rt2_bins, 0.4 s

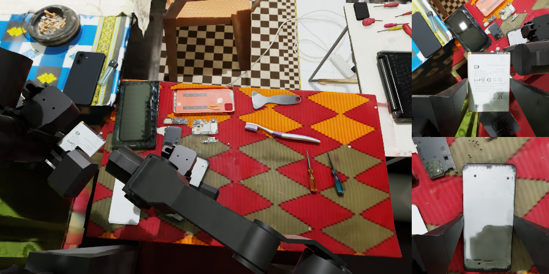R 248 54 17, 24 -11 -96, -32 -95 2, 69. L 259 231 218, 23 -14 -96, -57 -82 -1, 60. Camera 133 -14 677, 34 3 -94, 8 -100 0

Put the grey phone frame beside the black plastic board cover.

0 128 128 127 126 127 127 11 128 128 128 128 128 128 108
